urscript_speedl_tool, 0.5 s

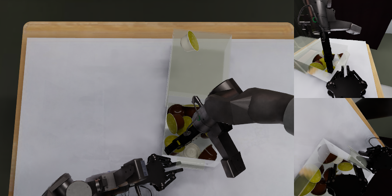R 81 1187 229, -37 91 -19, -76 -41 -50, 58. L 77 1161 168, 93 26 26, 26 0 -96, 9. Camera 1235, 0 96 29, 100 0 0

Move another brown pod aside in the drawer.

speedl(in_tool([0.008, -0.012, -0.076, 0.49, 0.38, 0.08]), a=5) # right
rq_move(48) # right
speedl(in_tool([0.000, 0.000, 0.000, 0.00, 0.00, 0.00]), a=5) # left
rq_move(255) # left
